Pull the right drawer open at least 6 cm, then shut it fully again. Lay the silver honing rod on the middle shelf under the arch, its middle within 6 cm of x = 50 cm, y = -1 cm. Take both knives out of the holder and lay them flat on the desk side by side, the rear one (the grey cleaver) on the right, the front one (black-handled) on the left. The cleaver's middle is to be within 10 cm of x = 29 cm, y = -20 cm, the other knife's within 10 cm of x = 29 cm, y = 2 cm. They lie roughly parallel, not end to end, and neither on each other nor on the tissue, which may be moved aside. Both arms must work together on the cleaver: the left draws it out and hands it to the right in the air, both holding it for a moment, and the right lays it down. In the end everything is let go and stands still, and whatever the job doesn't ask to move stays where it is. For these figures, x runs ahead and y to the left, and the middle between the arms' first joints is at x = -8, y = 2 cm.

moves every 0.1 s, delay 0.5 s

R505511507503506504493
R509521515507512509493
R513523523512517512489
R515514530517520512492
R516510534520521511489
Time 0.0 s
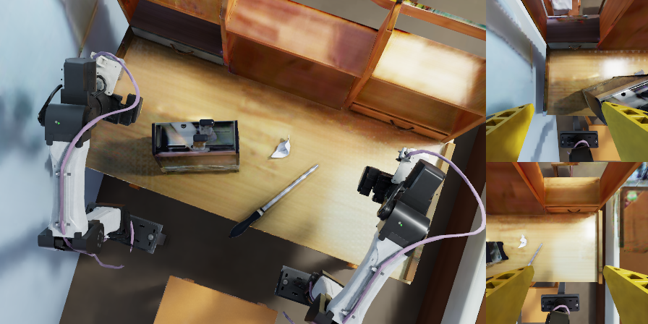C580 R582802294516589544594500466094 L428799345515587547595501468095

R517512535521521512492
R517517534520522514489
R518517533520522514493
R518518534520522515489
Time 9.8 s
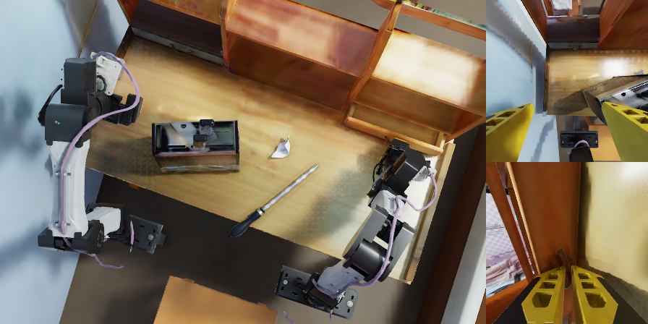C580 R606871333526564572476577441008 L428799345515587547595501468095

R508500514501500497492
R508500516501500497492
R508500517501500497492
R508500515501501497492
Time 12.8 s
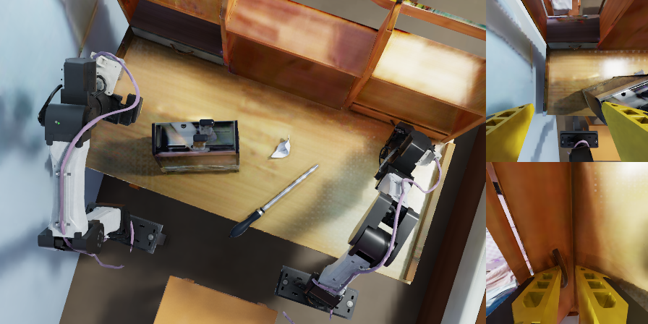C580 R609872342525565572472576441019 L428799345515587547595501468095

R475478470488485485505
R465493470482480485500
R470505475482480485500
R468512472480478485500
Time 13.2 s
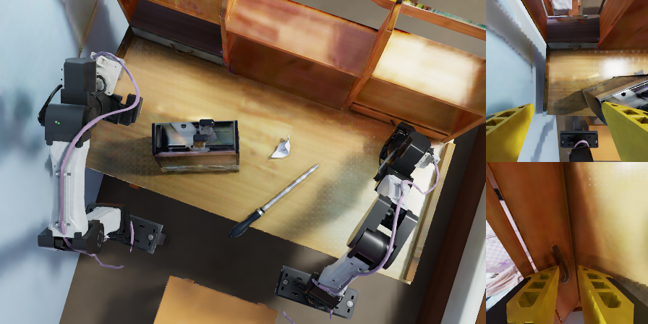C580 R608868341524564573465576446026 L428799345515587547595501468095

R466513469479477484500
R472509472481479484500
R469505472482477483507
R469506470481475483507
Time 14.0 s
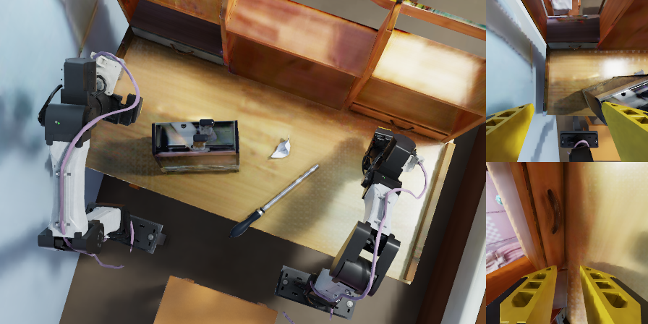C580 R588862332510575566479566428034 L428799345515587547595501468095

R476504470483476484507
R475503470483475483507
R481500474486477484500
R478498474486474484500
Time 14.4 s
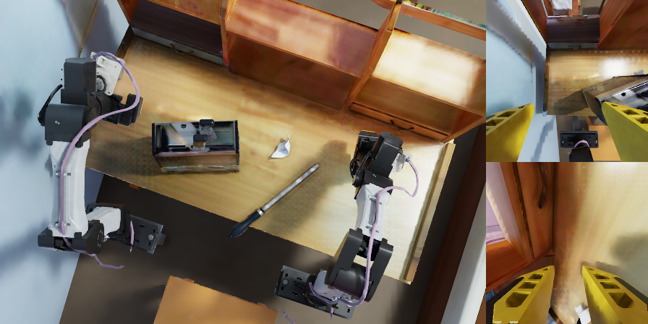C580 R577863328503582557491557418037 L428799345515587547595501468095

R478497473485473484500
R485497476487476485500
R480496474486474486506
R479496471485473486506
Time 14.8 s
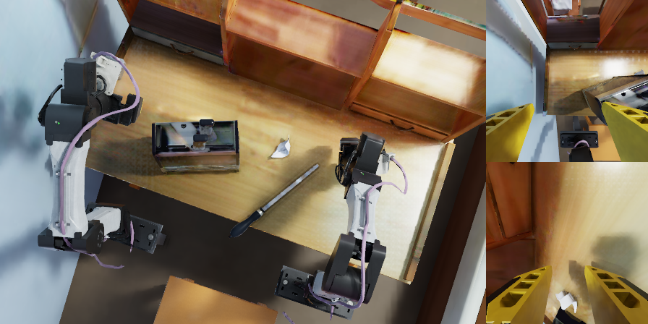C580 R565866322497589545503545411044 L428799345515587547595501468095

R485496474487475486500
R481495472486473487500
R481495468484472487500
R487495472486474487500
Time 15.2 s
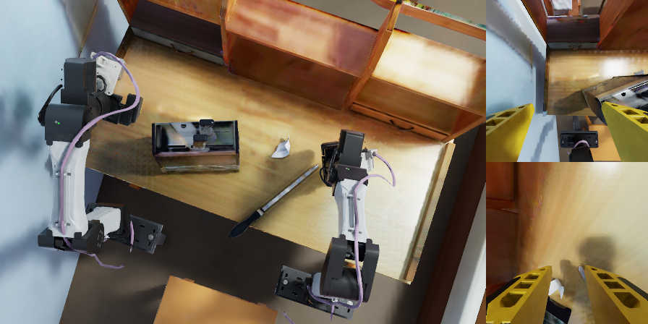C580 R556865319494594534515535408047 L428799345515587547595501468095

R486496471486473488500
R491499471486475488500
R492500471485475488500
R495500474487476489500
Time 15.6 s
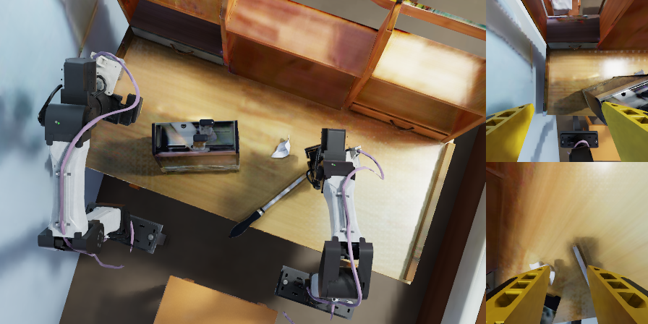C580 R546863314493597524528525407050 L428799345515587547595501468095

R501504477489478490500
R505508479491479491500
R507510482492480491500
R507510484493480491500
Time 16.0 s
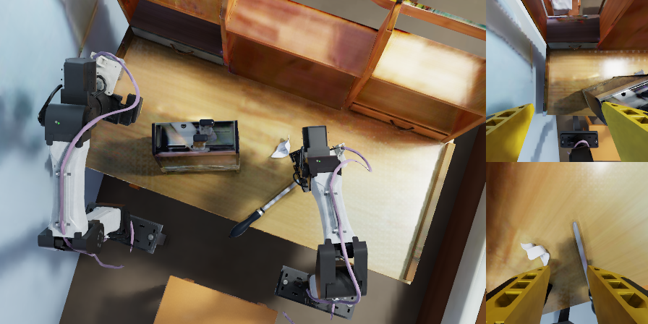C580 R537861311492599514540516410050 L428799345515587547595501468095

R507510484494480491500
R507510484494480492500
R507510484494480492500
R509510485494481492500
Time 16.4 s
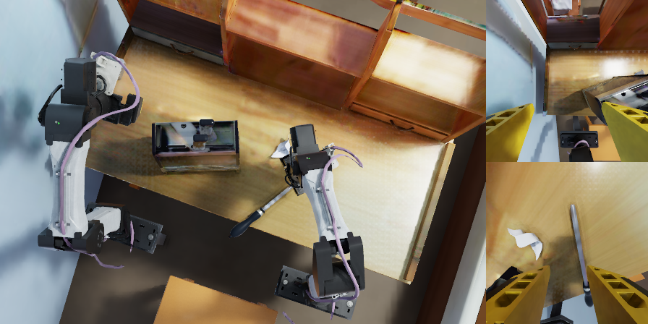C580 R534862308493599507544510411050 L428799345515587547595501468095

R510508485495481492500
R512506486496482492500
R512505487496482492500
R513505487496482492500
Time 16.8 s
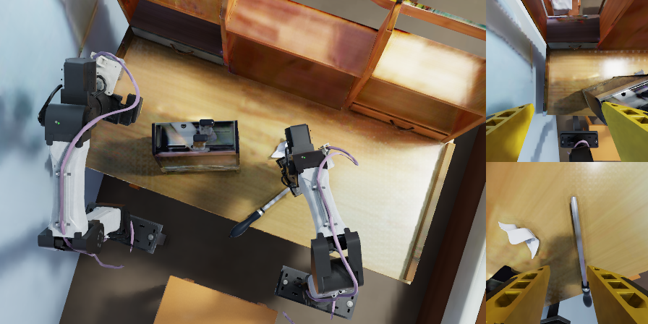C580 R532864307493600505546508412050 L428799345515587547595501468095

R513505487496482492500
R511505487496483493500
R509504489496485495500
R505501493498487497500
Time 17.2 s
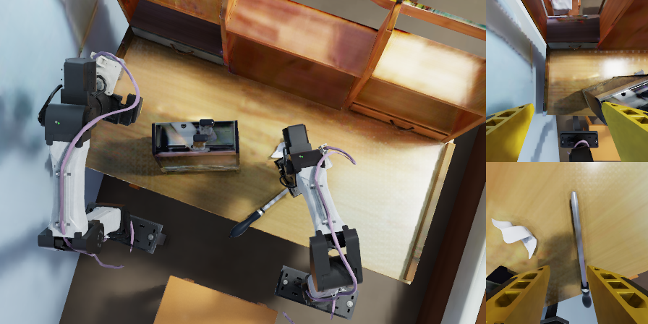C580 R531864307493600504547507412050 L428799345515587547595501468095

R503500497499488499500
R501500499500490500500
R500499500500493500500
R500499500500495500500
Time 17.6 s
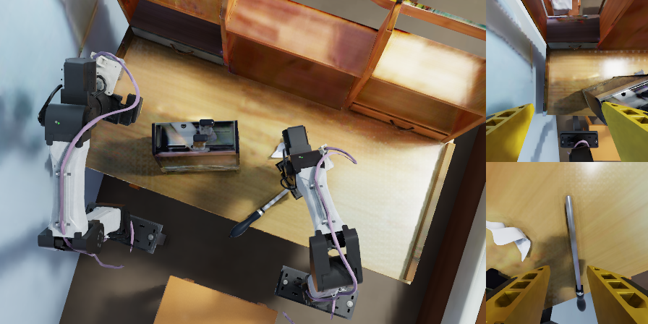C580 R533866304498600501552502415050 L428799345515587547595501468095

hold
hold
hold
hold
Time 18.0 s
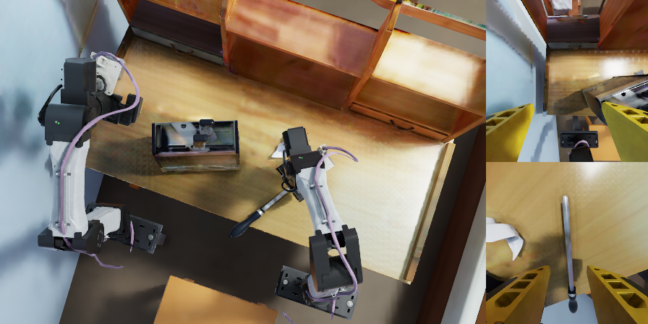C580 R534866303500600499559500419050 L428799345515587547595501468095

R488499492
R476499482
R468499475
R466497474502502501500
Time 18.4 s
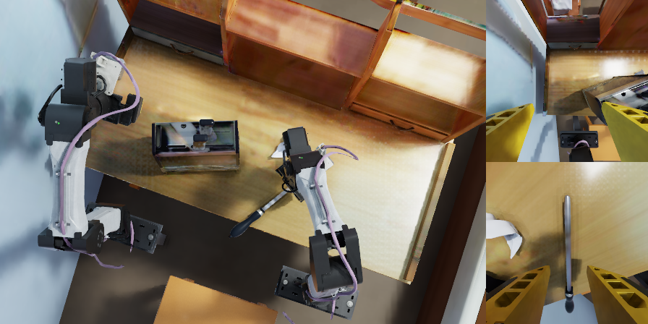C580 R534866303500600499561499421050 L428799345515587547595501468095

R467495477503504502500
R470496478503505502500
R478497486503506502500
R481497489503506502500
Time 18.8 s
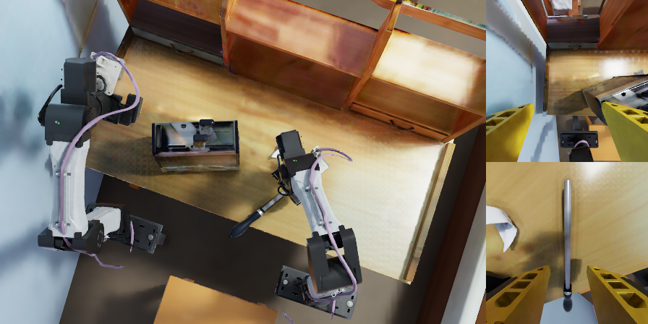C580 R529867298501600497564497424050 L428799345515587547595501468095

R483497491502506502500
R482497491502505502500
R484497492502504502500
R487497493502504502500
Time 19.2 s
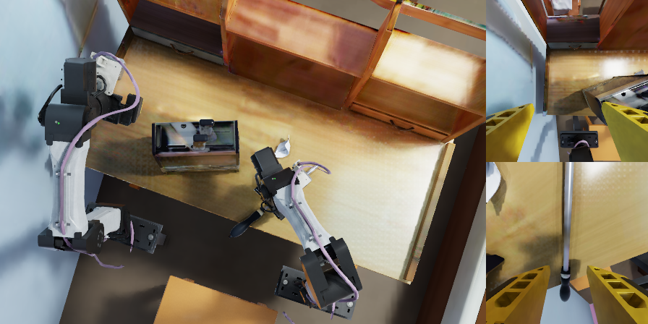C580 R519866290501600497566497425050 L428799345515587547595501468095

R489497494502504502500
R490497495502504502500
R490497496502504502500
R490497495502503502500
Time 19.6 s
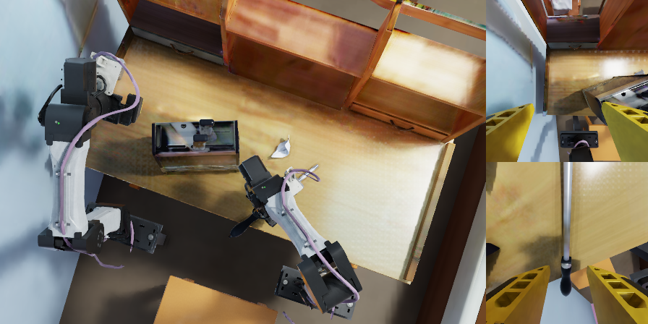C580 R515866286502600498564497424050 L428799345515587547595501468095

R491497496502503502500
R493497498502503502500
R496497500502503502500
R497497500502503502500
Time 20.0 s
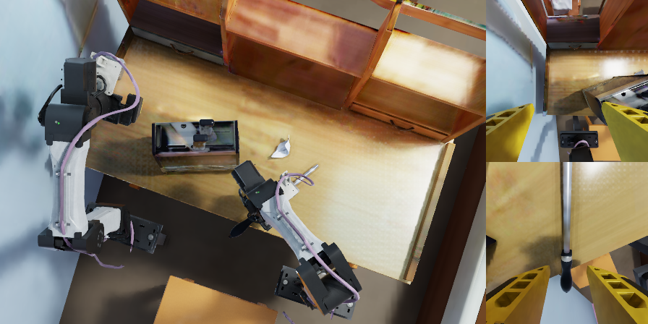C580 R512866284502600498564497423050 L428799345515587547595501468095

R497497501502502502500
R497497501502502502500
R497498501502502502500
R497499501
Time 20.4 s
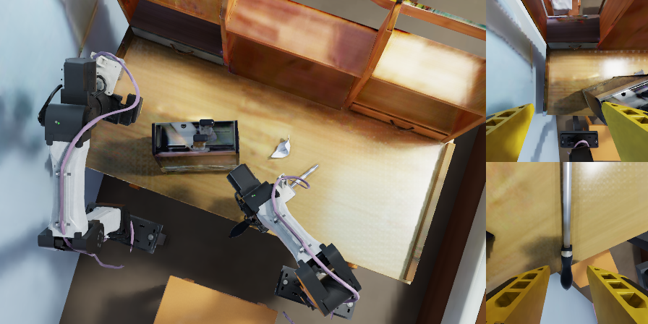C580 R510866283502600498563497423050 L428799345515587547595501468095

hold
hold
hold
hold
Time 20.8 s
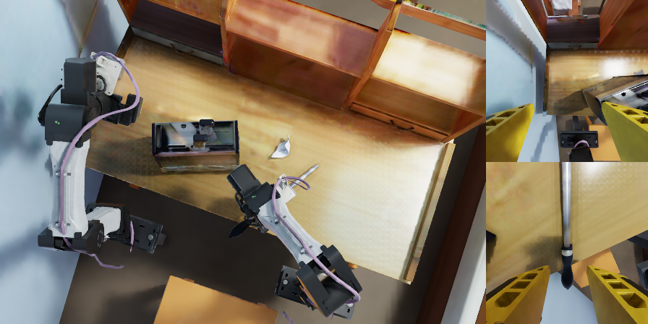C580 R510866283501600499562499422050 L428799345515587547595501468095

hold
R500513499
R499526499
R498531501500501501500
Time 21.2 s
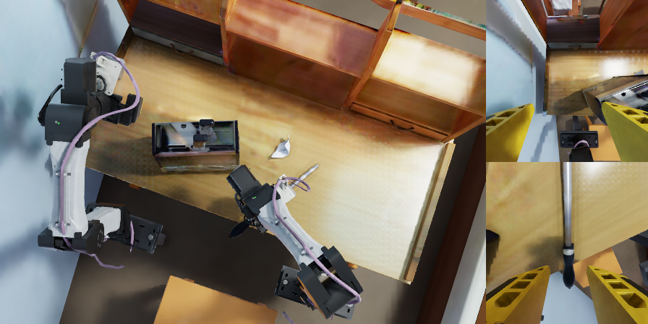C580 R510866283500600500561500421050 L428799345515587547595501468095

R495530505501501502500
R495523505501501501500
R497517503500500500500
R499512501
R500508500
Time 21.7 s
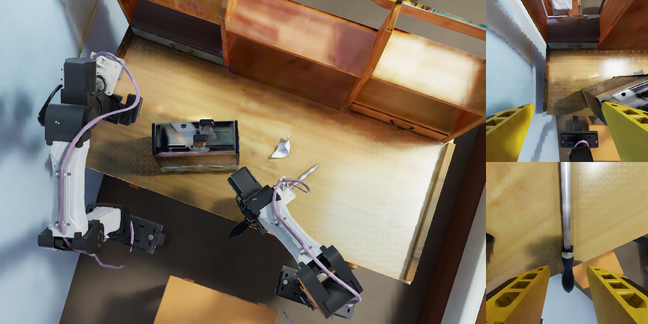C580 R510871282500600500561500421050 L428799345515587547595501468095

R501506499498500499460
R501506498498500499460
R502506498498500499469
R501506498498500499479
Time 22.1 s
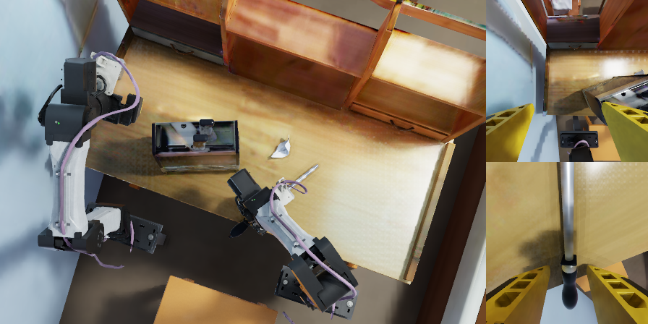C580 R509876283499600501561501421050 L428799345515587547595501468095

R501506498498500499479
R501505498498500499479
R506489492496500497490
R511474486493500495490
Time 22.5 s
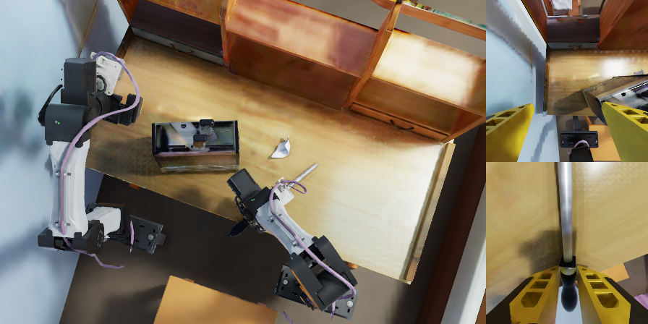C580 R509876284499600501561502421021 L428799345515587547595501468095

R510458486493500495490
R506445492496500497490
R499438502502500502490
R495438506505500504490
R498456503503500503490
R501473499
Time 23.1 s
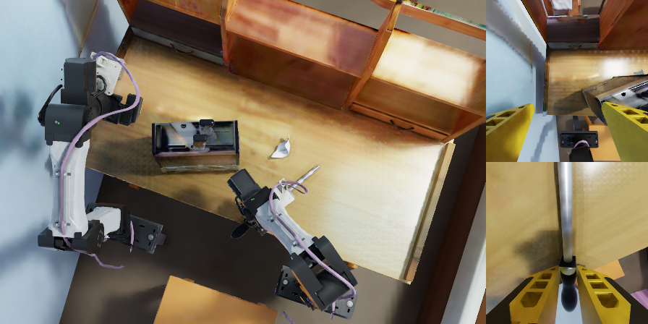C580 R511873281503600496561495421021 L428799345515587547595501468095

R504485495
R504488495
R502488498
R501488500
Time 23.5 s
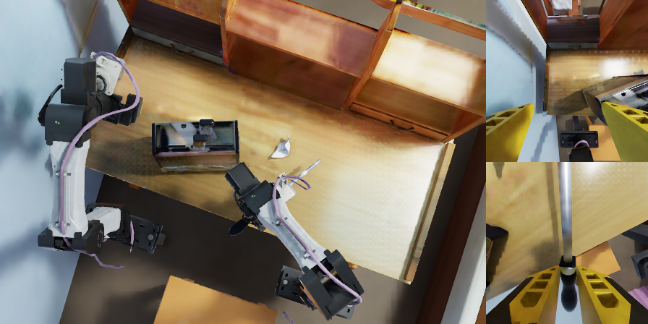C580 R508857284499600501561501421021 L428799345515587547595501468095

R500489501
R499491502
R499495501
hold
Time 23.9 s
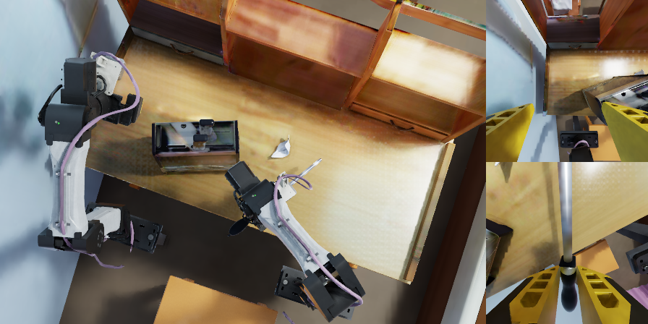C580 R509856283501600498561498421021 L428799345515587547595501468095

hold
hold
hold
R502497504500497498490
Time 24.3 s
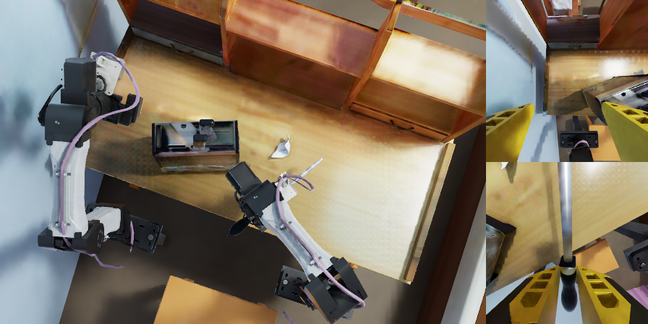C580 R509854283499600500561500421021 L428799345515587547595501468095

R504493508501493495490
R509487514502487491490
R515485518502481487490
R521485520501478483490
R525485521500477481490
R526485521500476479490
